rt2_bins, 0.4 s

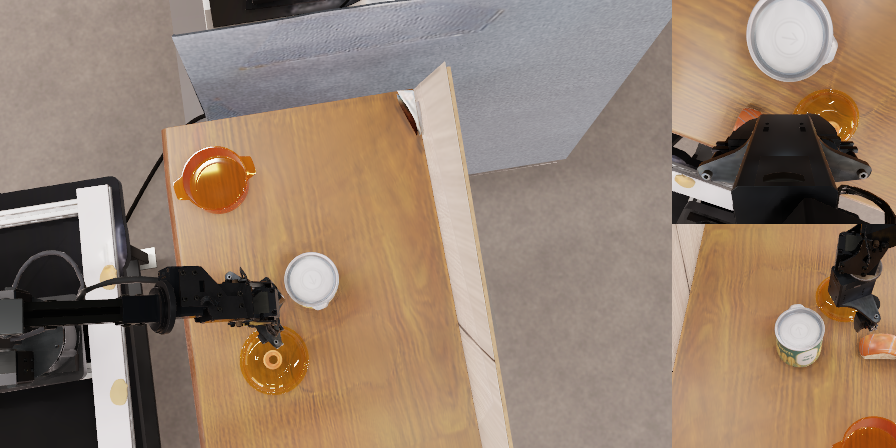R 276 -1 64, 1 -2 -100, 49 -87 2, 39. Camera 364 -52 915, 2 17 -99, 99 -12 0

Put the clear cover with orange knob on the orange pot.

0 132 102 128 127 126 127 58
